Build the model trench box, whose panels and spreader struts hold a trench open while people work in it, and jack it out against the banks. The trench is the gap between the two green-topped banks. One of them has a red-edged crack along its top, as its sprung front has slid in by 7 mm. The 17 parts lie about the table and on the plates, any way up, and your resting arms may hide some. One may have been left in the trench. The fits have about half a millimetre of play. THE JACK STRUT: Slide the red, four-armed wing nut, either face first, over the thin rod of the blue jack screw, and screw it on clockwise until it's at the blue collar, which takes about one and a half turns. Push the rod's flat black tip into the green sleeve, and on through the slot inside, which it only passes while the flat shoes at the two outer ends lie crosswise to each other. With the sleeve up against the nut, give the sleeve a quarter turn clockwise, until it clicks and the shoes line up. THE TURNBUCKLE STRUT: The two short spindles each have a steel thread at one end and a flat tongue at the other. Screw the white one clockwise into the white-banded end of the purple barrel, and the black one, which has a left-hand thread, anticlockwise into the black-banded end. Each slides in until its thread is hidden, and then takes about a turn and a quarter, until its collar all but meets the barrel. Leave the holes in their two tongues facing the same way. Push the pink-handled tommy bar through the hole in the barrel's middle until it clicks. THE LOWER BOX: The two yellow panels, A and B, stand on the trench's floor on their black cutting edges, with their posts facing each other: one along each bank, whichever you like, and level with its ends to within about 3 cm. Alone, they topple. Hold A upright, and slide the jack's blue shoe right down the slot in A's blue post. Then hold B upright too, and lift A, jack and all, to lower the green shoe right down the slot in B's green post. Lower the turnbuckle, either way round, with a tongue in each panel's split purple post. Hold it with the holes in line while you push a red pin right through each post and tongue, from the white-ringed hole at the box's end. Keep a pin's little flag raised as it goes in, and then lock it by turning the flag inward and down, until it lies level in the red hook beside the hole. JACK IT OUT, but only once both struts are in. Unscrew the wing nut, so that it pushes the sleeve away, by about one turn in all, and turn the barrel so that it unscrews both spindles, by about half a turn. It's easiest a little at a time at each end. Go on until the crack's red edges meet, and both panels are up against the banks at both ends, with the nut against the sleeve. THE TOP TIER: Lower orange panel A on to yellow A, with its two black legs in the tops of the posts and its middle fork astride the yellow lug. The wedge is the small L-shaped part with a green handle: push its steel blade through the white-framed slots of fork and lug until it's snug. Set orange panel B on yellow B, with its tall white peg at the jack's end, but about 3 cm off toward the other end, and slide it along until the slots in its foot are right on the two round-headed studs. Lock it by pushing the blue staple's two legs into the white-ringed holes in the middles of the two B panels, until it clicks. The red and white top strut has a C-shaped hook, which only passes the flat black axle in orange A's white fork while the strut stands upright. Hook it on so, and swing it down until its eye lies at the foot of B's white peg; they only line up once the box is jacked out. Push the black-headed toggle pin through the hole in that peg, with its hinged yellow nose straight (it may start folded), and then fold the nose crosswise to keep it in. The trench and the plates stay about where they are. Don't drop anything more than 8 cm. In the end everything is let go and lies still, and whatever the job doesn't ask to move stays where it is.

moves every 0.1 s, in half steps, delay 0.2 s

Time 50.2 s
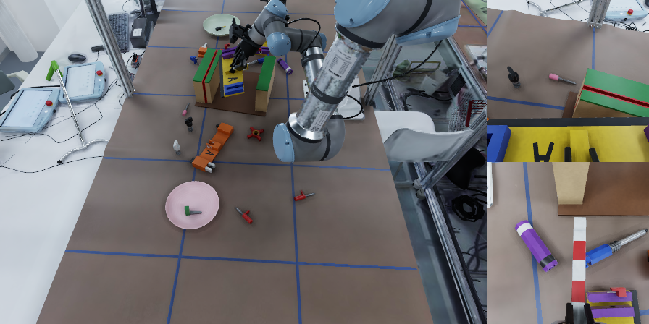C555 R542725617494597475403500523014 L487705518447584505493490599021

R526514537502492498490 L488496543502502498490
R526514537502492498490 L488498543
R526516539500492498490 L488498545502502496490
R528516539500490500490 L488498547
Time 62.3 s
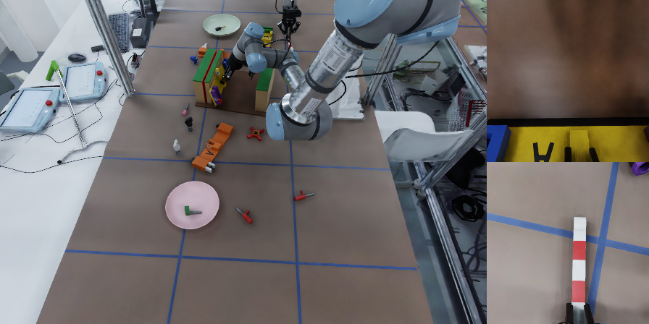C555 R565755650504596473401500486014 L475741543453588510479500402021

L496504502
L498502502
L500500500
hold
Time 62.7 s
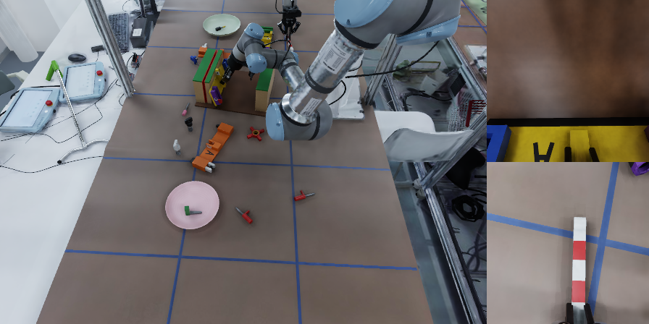C555 R565755650504596473401500486014 L475741543453588511479501402021

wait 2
R500500500500500500520 L500500500500500500519
R500500500500500500520 L500500500500500500519
R500500500500500500520 L500500500500500500519
R500500500500500500520 L500500500500500500519
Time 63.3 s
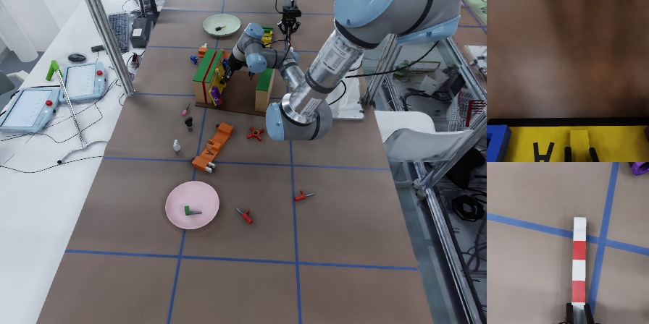C555 R565755650504596473401500486014 L475741543453588511479501402021

R500500500500500500516 L500500500500500500518
hold
hold
hold
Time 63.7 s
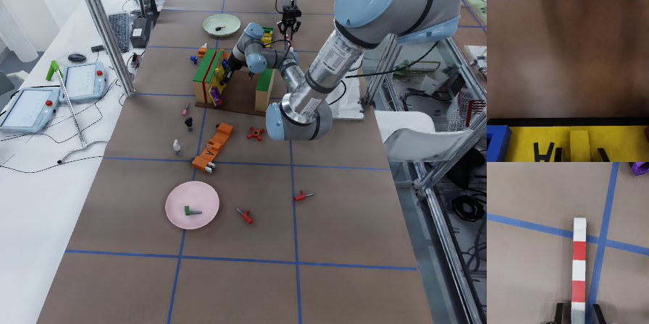C555 R565755650504596473401500486034 L475741543453588511479501402040

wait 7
R498486504 L508486498
R498472508 L516472497
R497442516 L534438492
R497420524 L550410490
R497410526 L547398474500500498500
R497410528 L538396460500500496500
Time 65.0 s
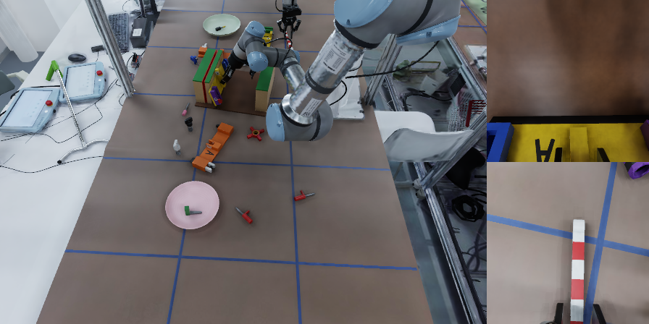C555 R565753650504596473401500486034 L476739543453588511479501402039

R497432520502502500506 L526414455
R497454514502504500506 L516432453500500494500
R498472508502508500506 L506446454
R498486506502510502506 L504456458
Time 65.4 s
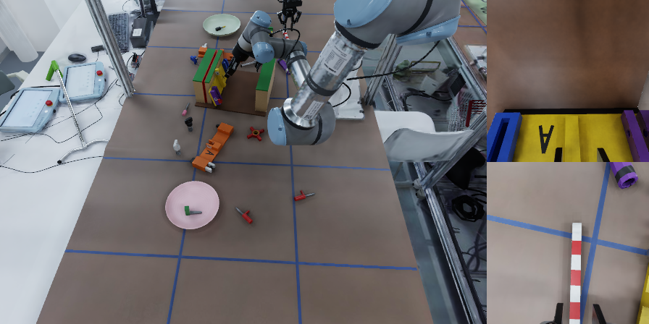C555 R564741653504596473401500487034 L482726539454588511479501402039

R498492504502512502500 L502462460498500496500
R498496504502512502500 L502464460
R498496502502512502500 L500466460
R498496500502508502500 L501472468
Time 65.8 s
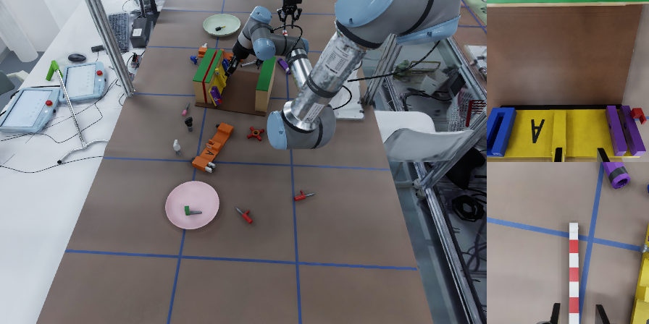C555 R564739654503596474400500490040 L483721534456589510479501402039

R498496500502510502500 L498474466500500498500
R498496500502512502500 L498476464
R498498500502514502500 L498476462500500496500
R498498500504516504500 L498476458
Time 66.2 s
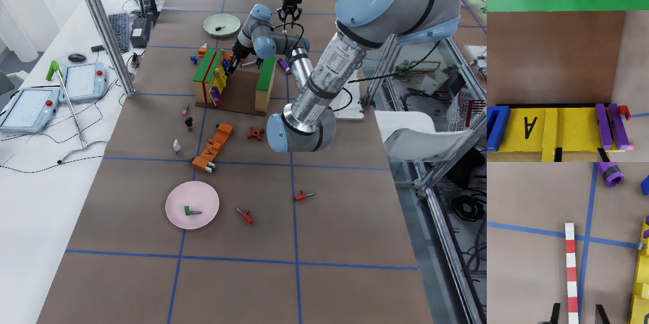C555 R563739654501597474400499494040 L483717530457590510479500402039

R498498500504518504500 L498476456
R498496500504518504500 L498476456500500496500
R496496502504518504500 L498476454
R498498502502514502500 L498480464
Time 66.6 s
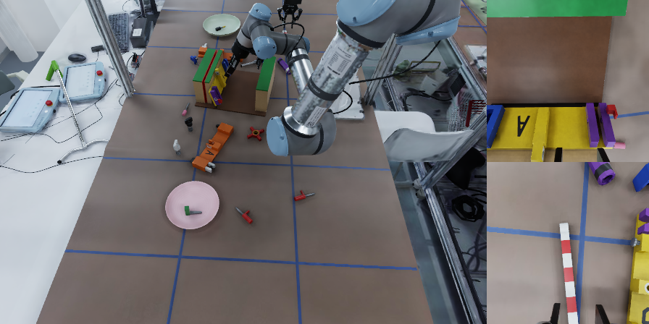C555 R563738654498597476400498501040 L483715525458590510479501402039

R498498502502514502500 L496480464
R498498500502514502500 L496482462498500498500
R496498500502516504500 L496482458
R496498500502516504500 L496482454498500496500
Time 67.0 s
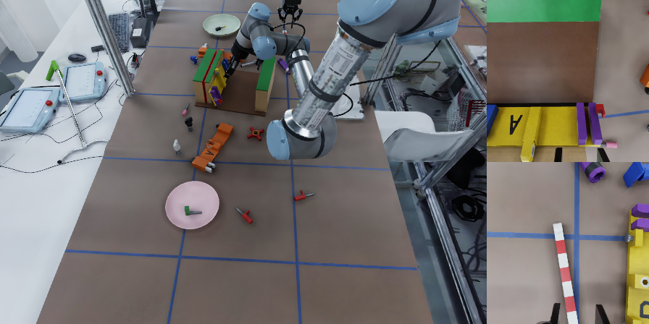C555 R563738654495597477400497507040 L483712520459591510479501402039

R496498500502518504500 L496482454
R496498500502518504500 L496480452
R496498500502518504500 L496480452
R498498500502514502500 L496484462500500498500
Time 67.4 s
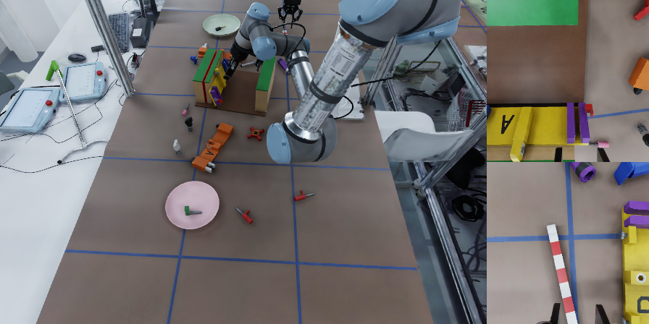C555 R562738653492597478401495514040 L483710515460591509479500402039

R498498500502514504500 L496486462
R496498500502514504500 L496486460500500496500
R496498500502516504500 L496486456
R496498500502516504500 L496486454
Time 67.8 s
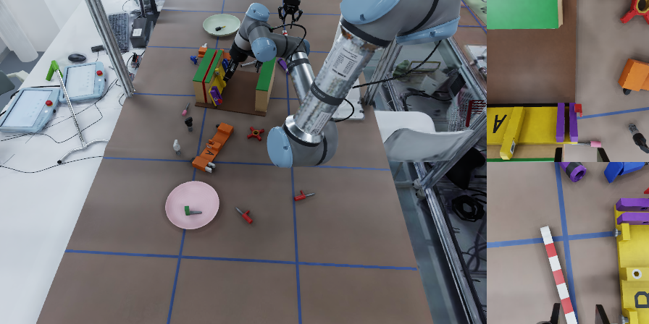C555 R562737653489597479402493521040 L482709510461592509479500402039

R496498500500518504500 L496486452
R496498500500518504500 L496486452500500496500
R496498500500518504500 L496484452
R496498500500514504500 L496488460
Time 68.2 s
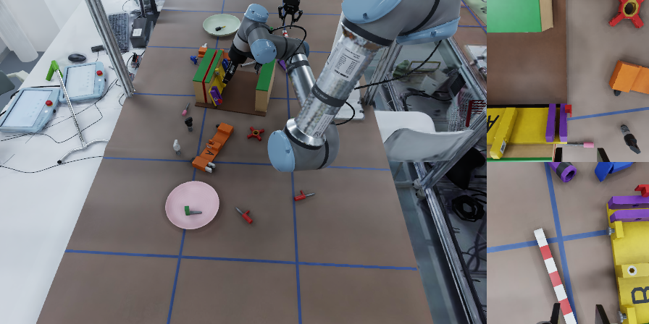C555 R561737653486597481404492527040 L482707505462592509479500402039

R496498498500514504500 L494488460
R496500498502514504500 L494488460
R496500498502516504500 L494488456500500498500
R496500498500516504500 L494488454
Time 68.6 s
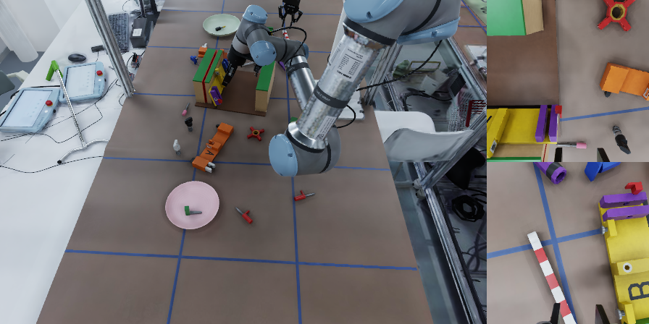C555 R561737653483597481406490533040 L482706500463593508479501402039

R496500500500518504500 L494488454500500496500
R496498500500518504500 L494488452
R494498500500518504500 L494486452
R496498500500514504500 L496488462
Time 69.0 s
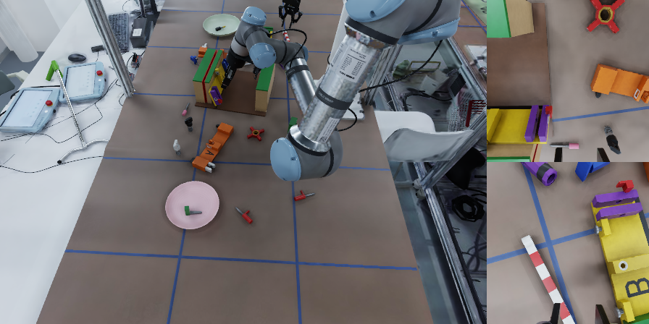C555 R560737652480597483409488540040 L481705494464593508479501402039

R496500500500514504500 L496490460
R496500498500514504500 L496490460500500498500
R496500498500516504500 L494490458
R494500498500516504500 L494490454500500496500
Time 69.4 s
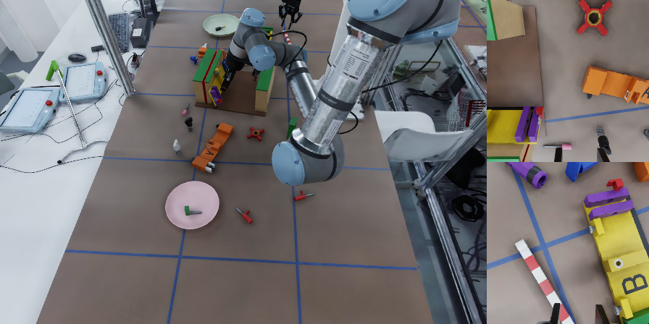C555 R559737652477596484412487546040 L481704489465593508479501402039

R494500498500518504500 L494488452
R494500498500518504500 L494488452
R494500498500518506500 L494488452500500498500
R496500500500514504500 L494490462
